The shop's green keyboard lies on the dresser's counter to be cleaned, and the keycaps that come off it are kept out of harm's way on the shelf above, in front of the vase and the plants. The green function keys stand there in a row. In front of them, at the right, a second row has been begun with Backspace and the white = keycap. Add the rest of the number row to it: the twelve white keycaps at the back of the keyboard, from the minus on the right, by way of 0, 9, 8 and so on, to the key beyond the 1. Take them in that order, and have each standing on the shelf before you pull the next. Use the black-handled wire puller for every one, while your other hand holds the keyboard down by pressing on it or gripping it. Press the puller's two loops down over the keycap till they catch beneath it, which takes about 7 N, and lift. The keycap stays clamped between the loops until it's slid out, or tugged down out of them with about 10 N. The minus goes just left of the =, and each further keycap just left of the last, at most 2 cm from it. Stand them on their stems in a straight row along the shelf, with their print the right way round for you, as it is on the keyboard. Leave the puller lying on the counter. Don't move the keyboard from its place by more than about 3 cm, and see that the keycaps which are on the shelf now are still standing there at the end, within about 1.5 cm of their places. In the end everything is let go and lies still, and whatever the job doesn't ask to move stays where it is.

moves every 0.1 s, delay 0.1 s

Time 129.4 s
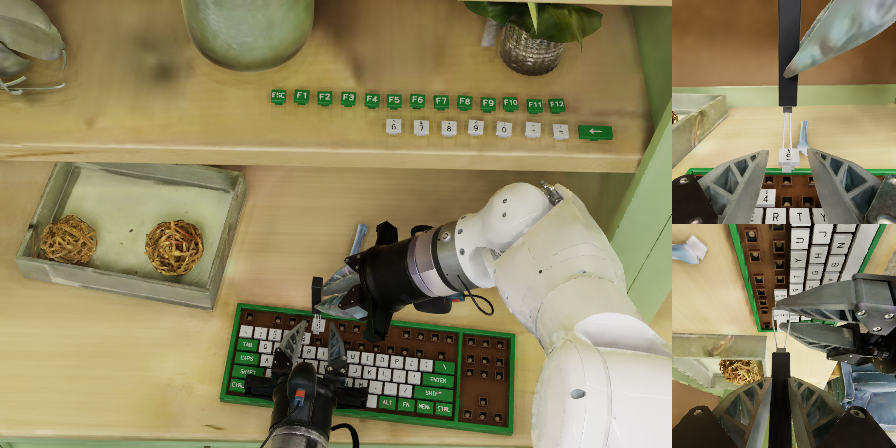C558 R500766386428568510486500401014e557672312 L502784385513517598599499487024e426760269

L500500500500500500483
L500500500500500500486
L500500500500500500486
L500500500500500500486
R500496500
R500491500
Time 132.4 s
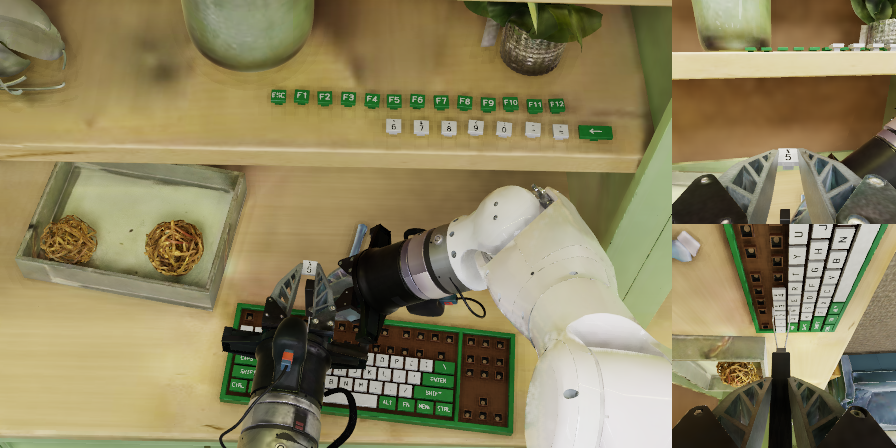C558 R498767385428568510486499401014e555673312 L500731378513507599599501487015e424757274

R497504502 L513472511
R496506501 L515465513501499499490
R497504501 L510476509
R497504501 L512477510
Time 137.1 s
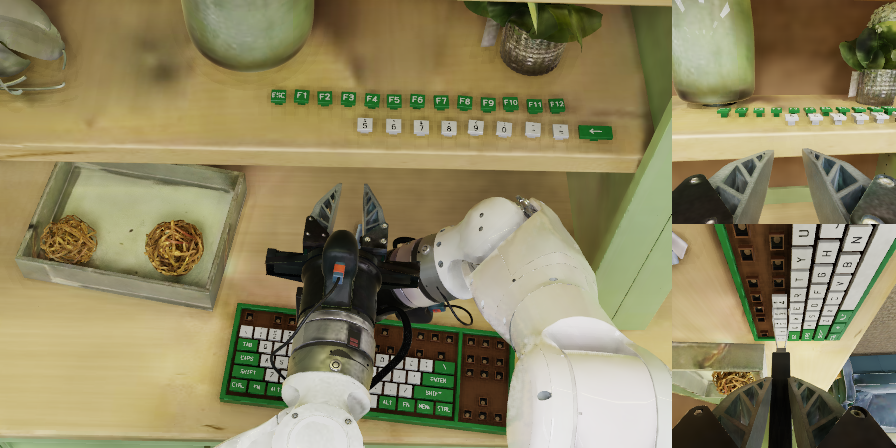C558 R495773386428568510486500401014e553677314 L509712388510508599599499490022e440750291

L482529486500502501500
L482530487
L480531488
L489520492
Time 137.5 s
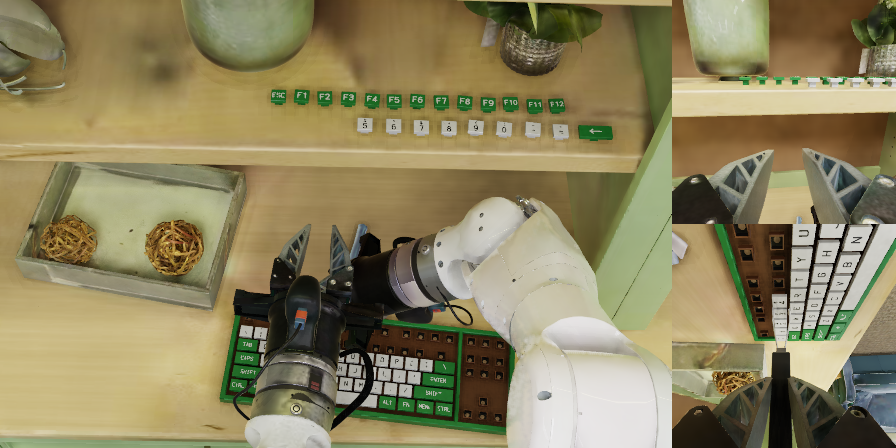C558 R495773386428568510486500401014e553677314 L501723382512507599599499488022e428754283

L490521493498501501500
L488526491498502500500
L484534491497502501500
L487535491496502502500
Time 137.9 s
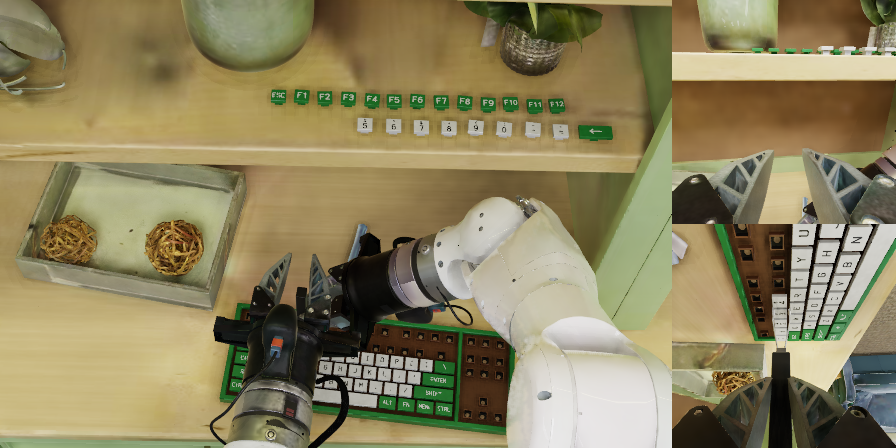C558 R495773386428568510486500401014e553677314 L496733379513509599599499487022e419754276

L490536492496501502500
L492536493496501501500
L494539495494502501500
L496539496493502501500
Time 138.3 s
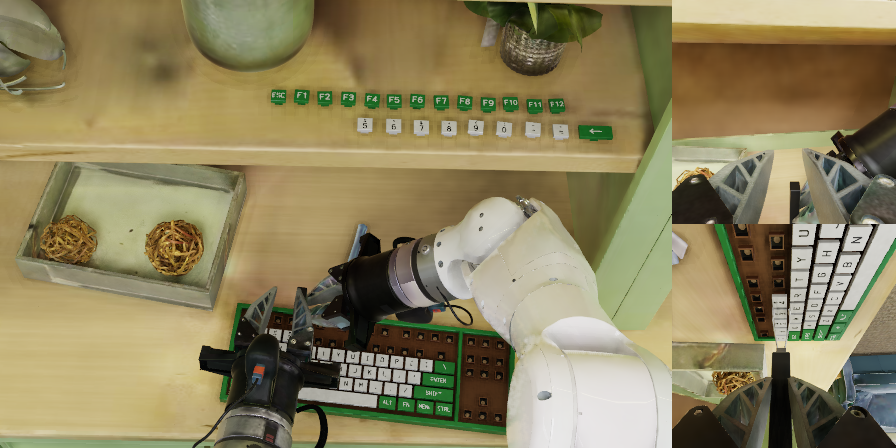C558 R495773386428568510486500401014e553677314 L493747377515515598599499485022e413754269

L497538497493501501500
L499523498496501501500
L501524499495501501500
L503532499493501501500
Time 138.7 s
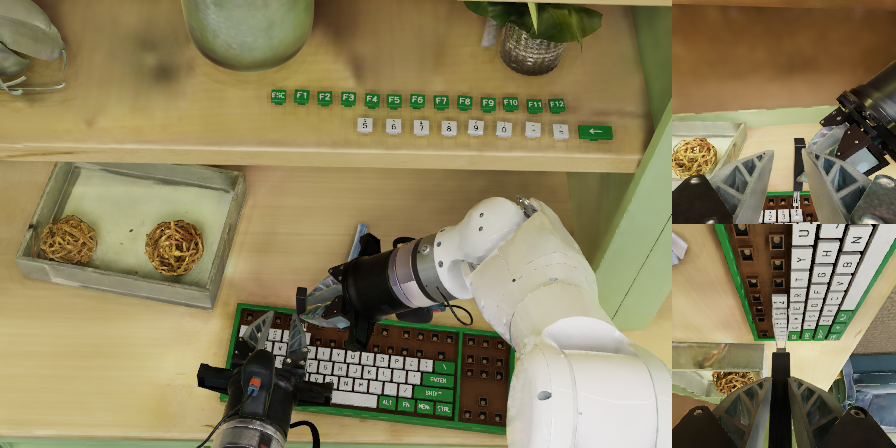C558 R495773386428568510486500401014e553677314 L492760376516523596599500484022e411754267

L505539499492501502500
L505523499495501501500
L504522499495502500500
L505529500493502500500
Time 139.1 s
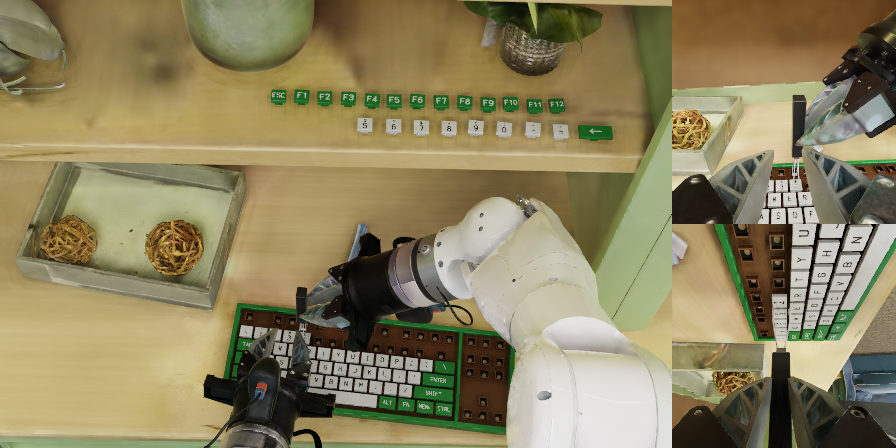C558 R495773386428568510486500401014e553677314 L493771376517532593598500483022e412755267

L503532500493501501500e508505498
L504522500495501501500
L504518500496501500500
L504516500496501500500
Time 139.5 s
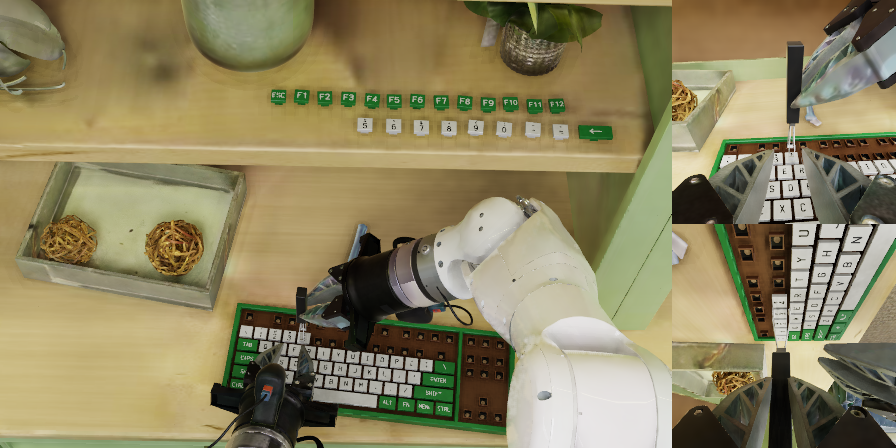C558 R495773386428568510486500401014e553677314 L494782376518540590598499481022e414756266

L503514500496500500500
L503510500
L502507501498501500500
L502507500
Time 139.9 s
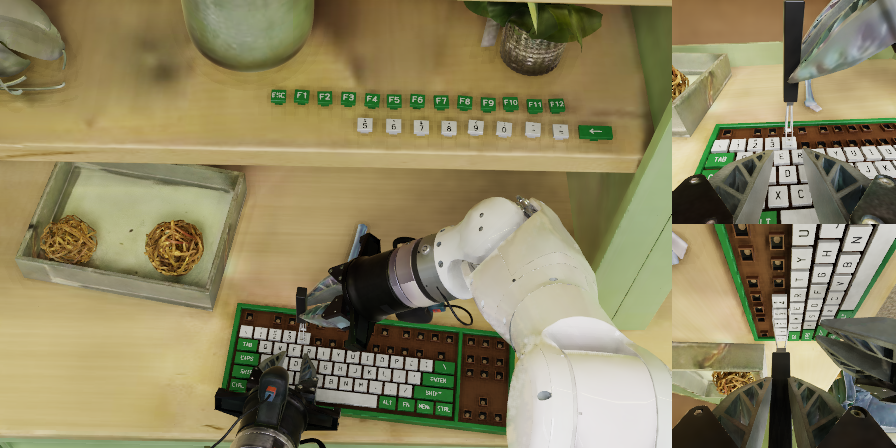C558 R495773386428568510486500401014e553677314 L495788376518544588598499481022e415757266

L502506501
L502507501499500500500
L503508500498501500500
L503504499
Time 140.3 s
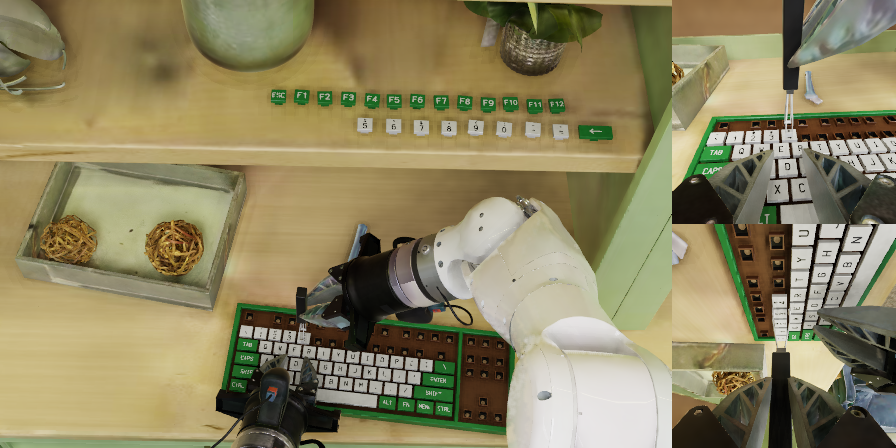C558 R495773386428568510486500401014e553677314 L495791376518546587598499481022e416757267

hold
hold
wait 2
R500502500 L501504500499500500509
R501504500 L501508500499500500509
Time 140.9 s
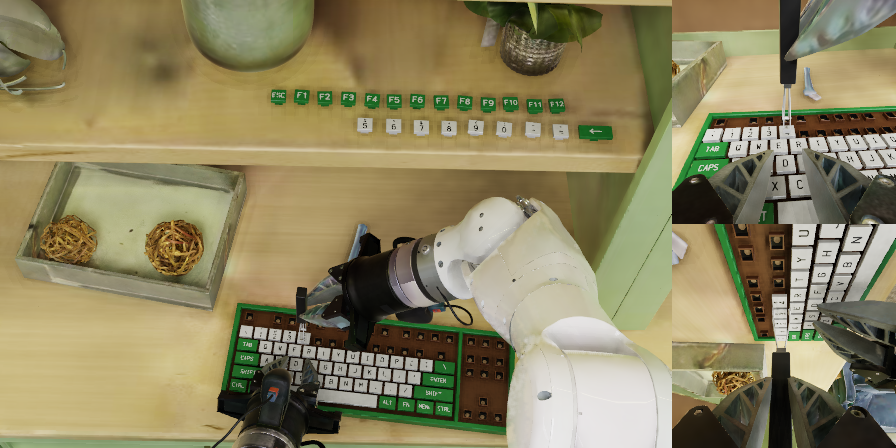C558 R495773386428568510486500401014e553677314 L495792376518546587598499480024e416757267

R501505500 L501509500500500500506
R501506500 L500507500
R500507500 L500506499
R500508500 L500505499
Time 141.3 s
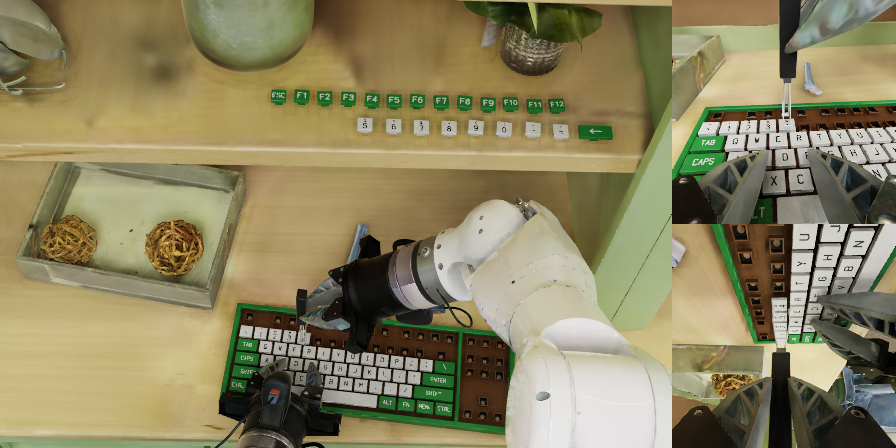C558 R495774386427568510486500401014e553678314 L495794376518546587598499480031e416757267

R500509500 L500504499
R501510499 L500504499
R501509499 L500504499
R501509498 L500504499
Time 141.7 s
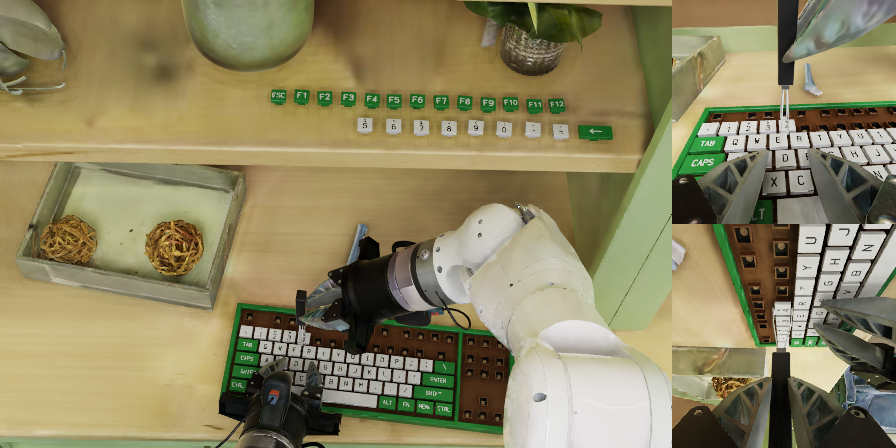C558 R495776387427568510486500401014e552680315 L495794376518546587598498480031e416757267

R501506499 L500504498
R501503499 L500504498
R501500499 L500504499
R501497499 L500504499
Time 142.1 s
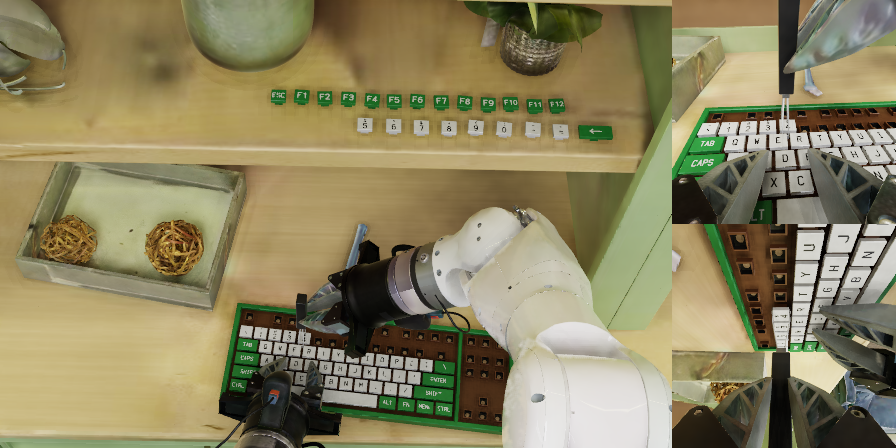C558 R495778386427568510486500401014e552681315 L495794377518546587598498480031e416757267

R501493499 L500504498
R501490499 L500504498
R500485500 L500504498
R500482500 L500504498
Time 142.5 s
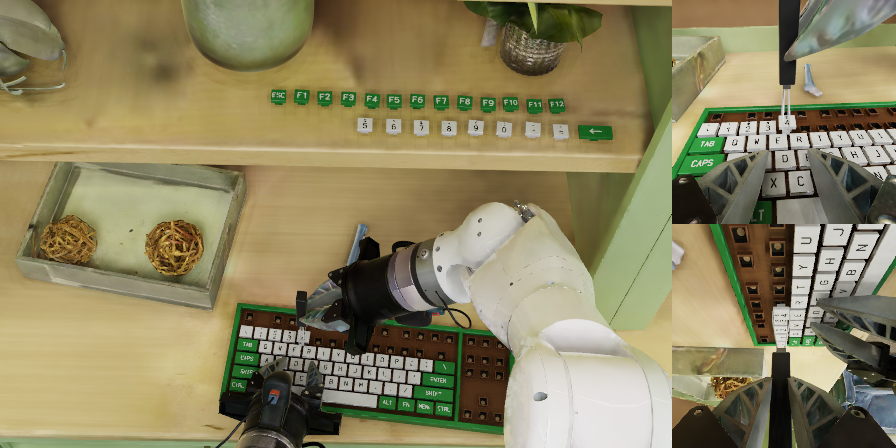C558 R495775386428568510486500401014e552678314 L495794377518546587598498480031e416757267

R501481500 L500499500502500500500
R501481500 L501495501504499500500
R501485500 L501492503506498499500
R501489501 L501488505507498499500
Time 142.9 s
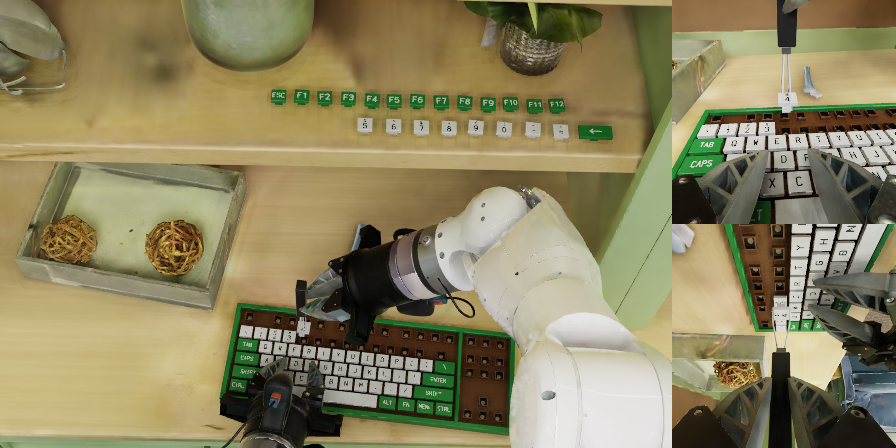C558 R495768386428568510487500401014e553673313 L496793377518542589598499481031e416757266

R501495500 L501489506507498499500
R500498500 L501488507508498499500
L501490508508498499500
L501490509507498499500
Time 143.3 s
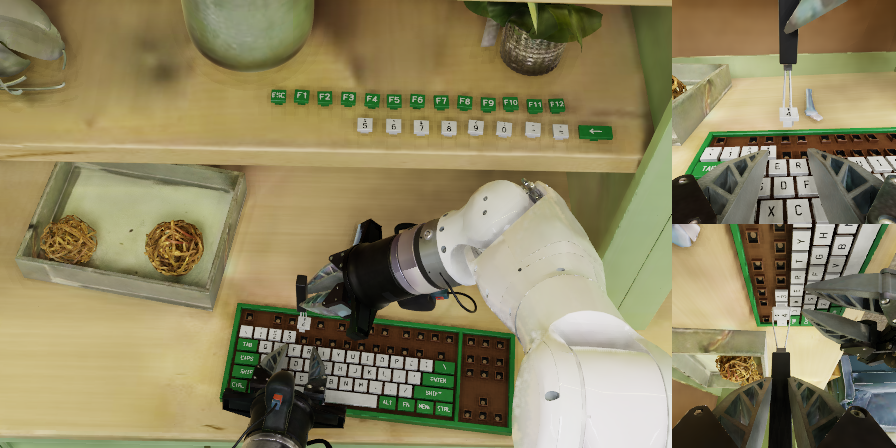C558 R495766386428568510487500401014e553672312 L496789379516532593599499483031e418758266

L501491509506498499500
L501491509506498499500
L501493508505498499500
L501495505503499499500
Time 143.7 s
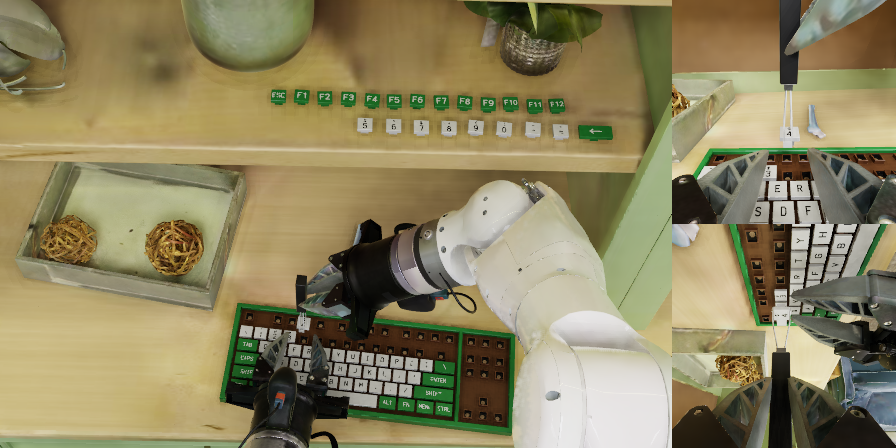C558 R495766386428568510486500401014e553672312 L496786382514524596599499486031e420759267

L501494505503499499500
L500493506504499500500
L501493507504499500500
L501494506504499499500
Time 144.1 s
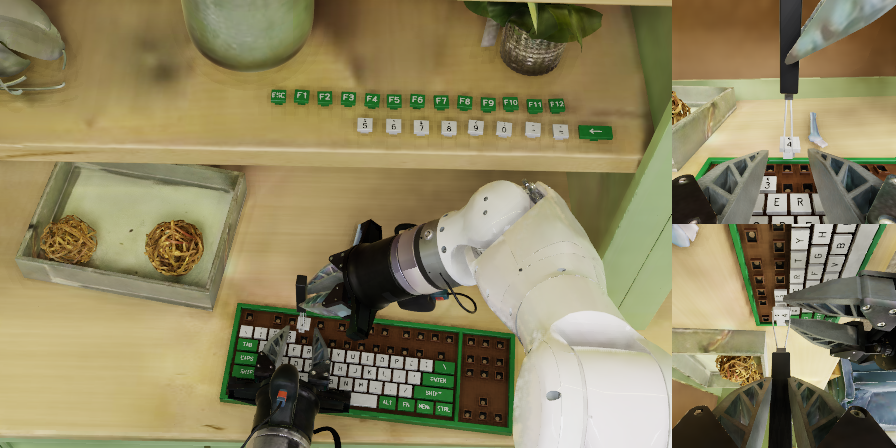C558 R495766386428568510486500401014e553672312 L497785384513520597599499487031e421759268

L501495504
L501497502
L501496501
L501496501
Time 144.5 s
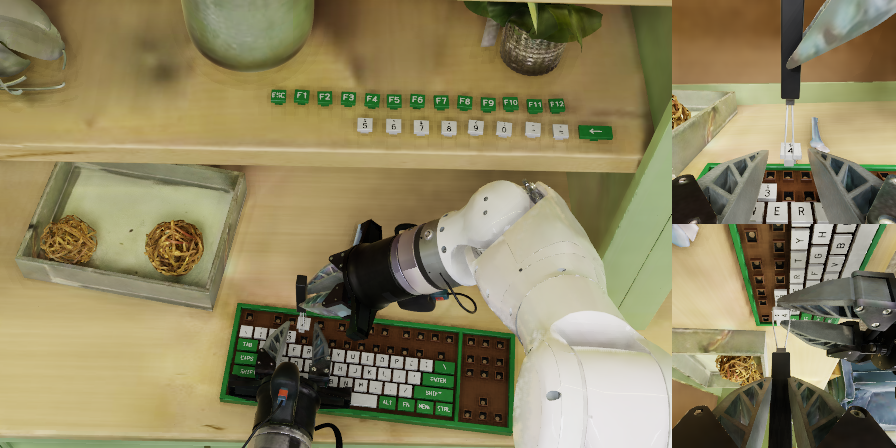C558 R495766386428568510486500401014e553672312 L497785385512518598599499488031e422759268

L500496501
L500496501
L500497501
L500498501
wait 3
L500499500500500500468
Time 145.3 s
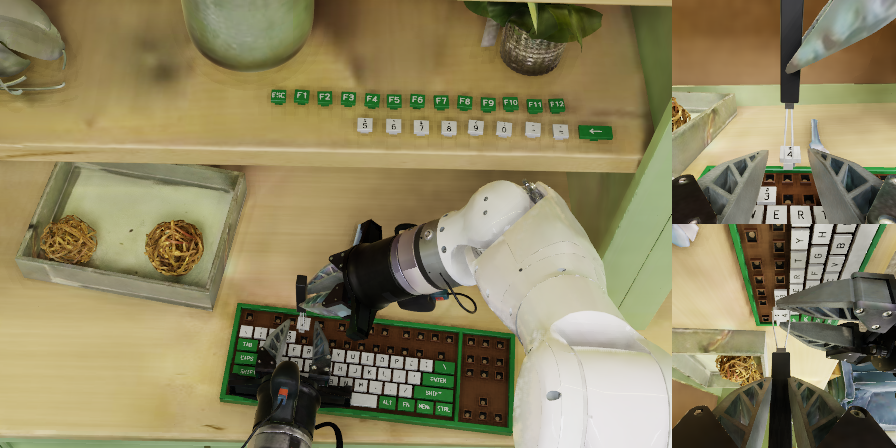C558 R495766386428568510486500401014e553672312 L497784386512518598599499488031e422759268

L500499500500500500468
L500500500500500500482
L500500500500500500486
L500500500500500500486
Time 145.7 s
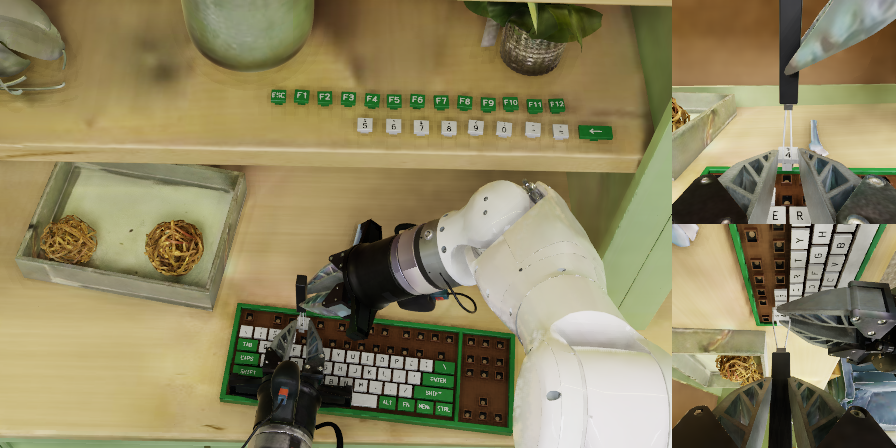C558 R495765386428568510486500401014e553672312 L497784386513518598599499488014e422759268

L500500500500500500486
R501496500
R501491500
R500486500
R499483500 L499503500
R499487501 L498502488
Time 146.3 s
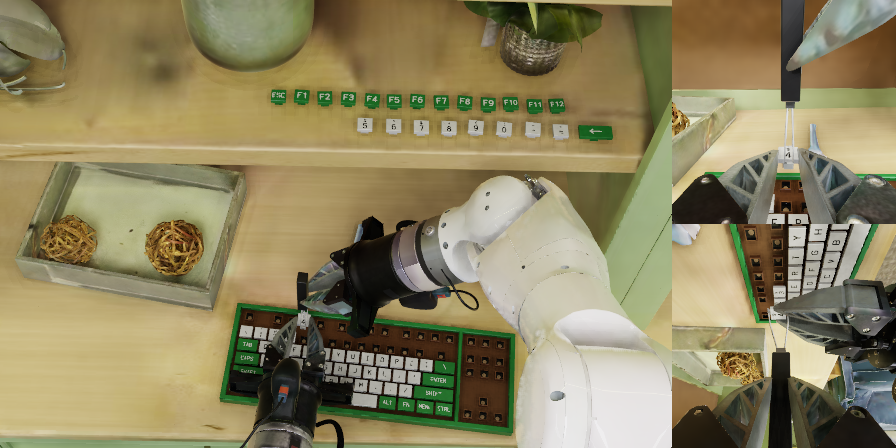C558 R495762386428568510486499401014e553670312 L497783386513517598599498488014e422759268

R500496500 L497496476
L496487472
L495479473501500500490
L496480480
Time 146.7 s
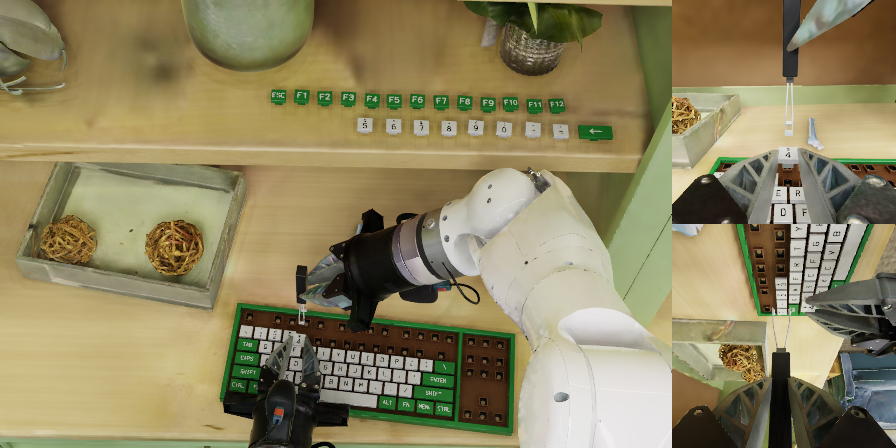C558 R495760386428568510486500401014e553668311 L495780377512517598599499488014e418759264

R499503500 L497477490502501500490
R498505500 L495468497503501500490
R497506500 L494461500504500500490
R498503501 L496474501
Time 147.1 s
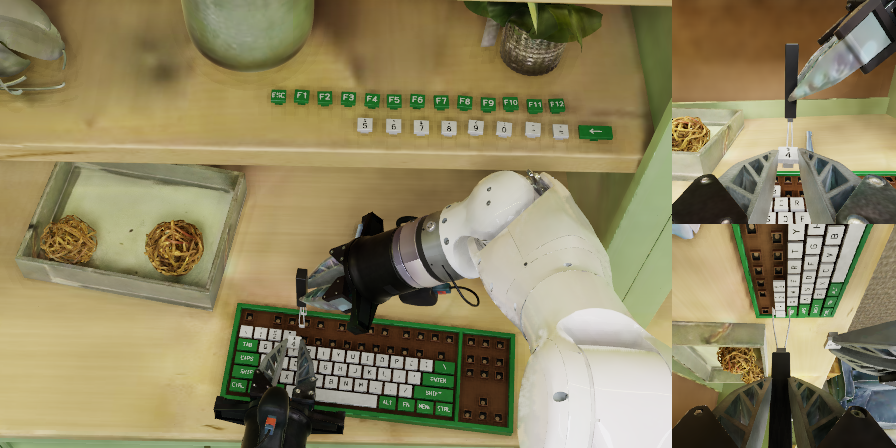C558 R495761386428568510486499401014e553669311 L494770373513515598599499487014e414757262

R497503501 L497474502503500499490
R497505502 L495468502
R496506501 L494459502504500500490
R497504501 L496471501503500500490
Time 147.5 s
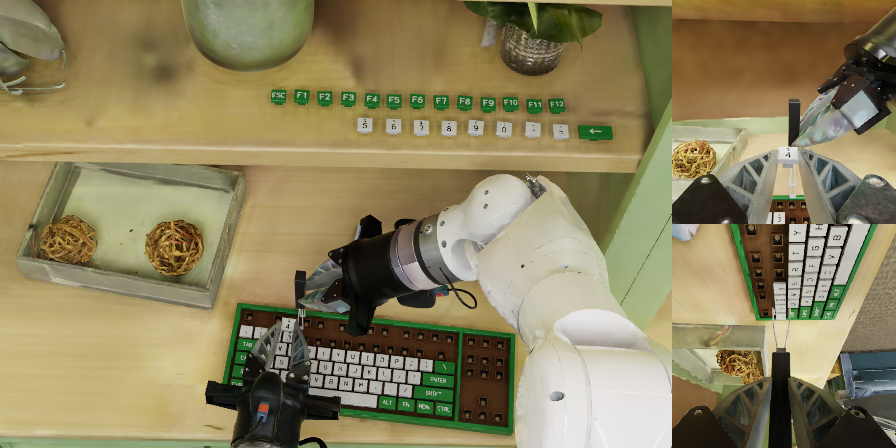C558 R495763386428568510486499401014e553670312 L493758374514512598599500486014e413756264

R496503501 L498474502502500500490
R496504501 L499467504503500499490
R496506501 L499458505504500499490
R497504501 L500472503
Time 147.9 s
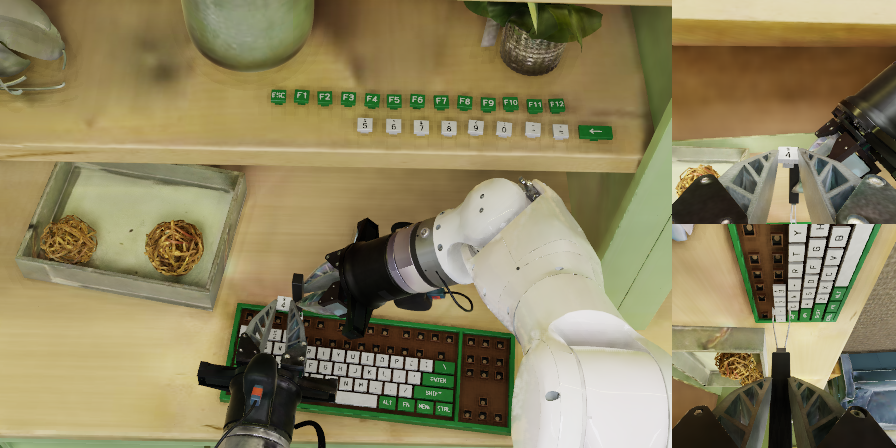C558 R494765386428568510486499401014e552671312 L492747375514509599599501486014e412755266

R497504501 L504472505e511503507
R496504501 L506468508e516504512
R496506501 L508459509503499498490
R496503501 L505471506503499498490
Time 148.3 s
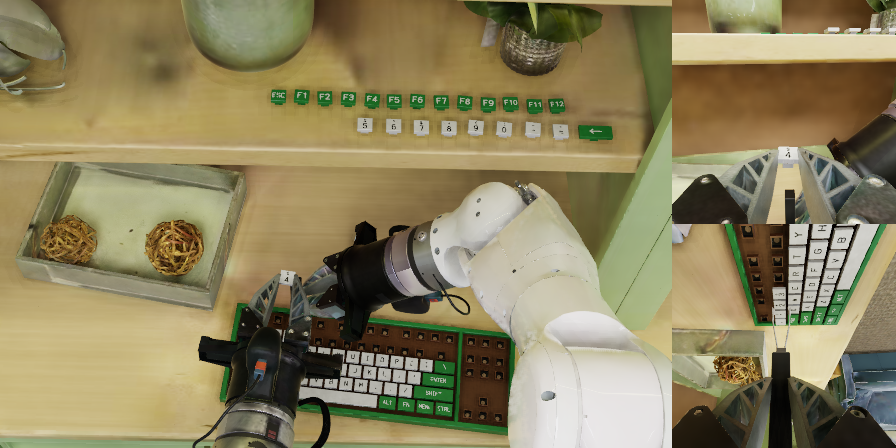C558 R493767386428568510486499401014e552673313 L493735377513508599599501486014e416756270

R497503501 L508475507
R496504501 L510471511
R496506501 L513463513501499499490
R496504501 L509475509
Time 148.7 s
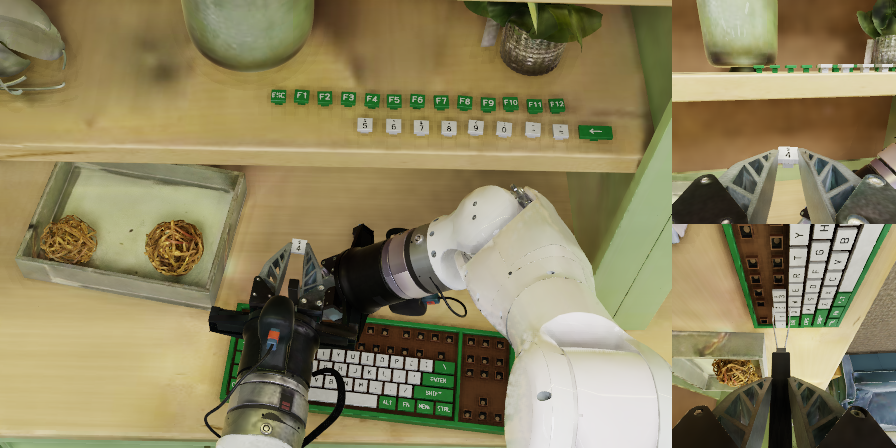C558 R493768386428568510486499401014e552674313 L497725381513507599599501487014e423755277

R497504501 L510476510501499499490
R496505501 L512474515499498500490
R496506501 L515466517
R497503501 L510476510
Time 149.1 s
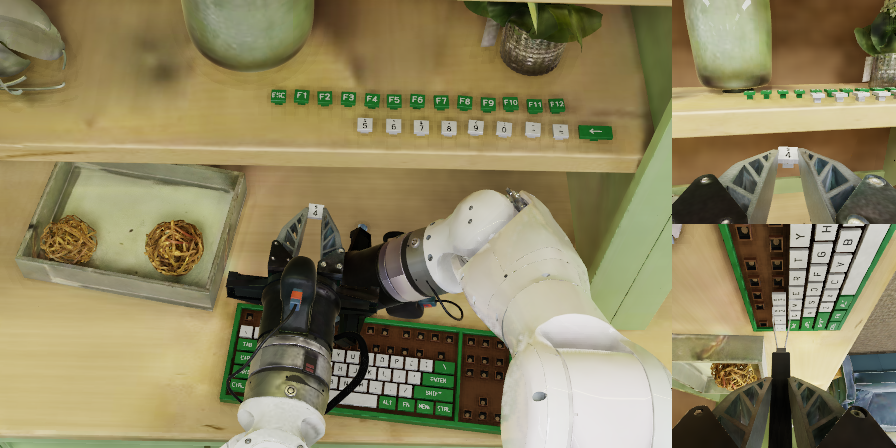C558 R492770386428568510486499401014e551675314 L502715386511508599599501489014e433754285

R497503501 L506485517499498499490
R496504502 L507488528496496500490
R496506501 L507484531496496499490e522478527
R497504501 L506488520e510482520
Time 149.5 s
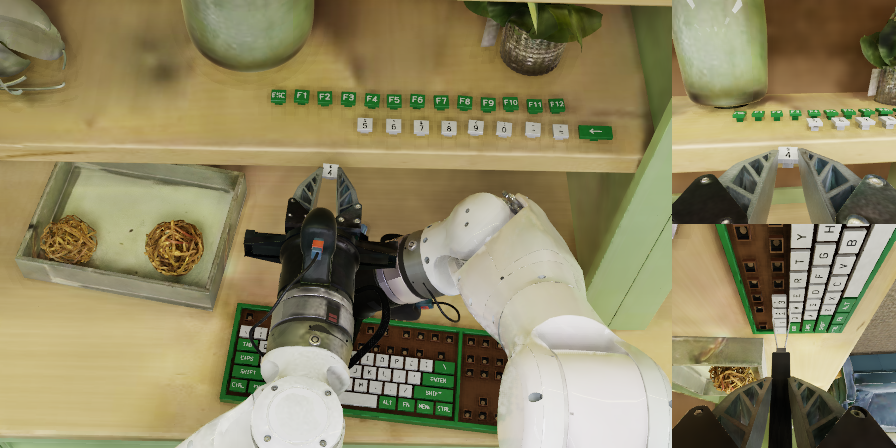C558 R491772386428568510486499401014e551677314 L505709394508512599600500492014e442749293

R497501501 L501493518499498500490
R497500501 L501499518497498500490
R498500501 L501499517497498500490
L501499514
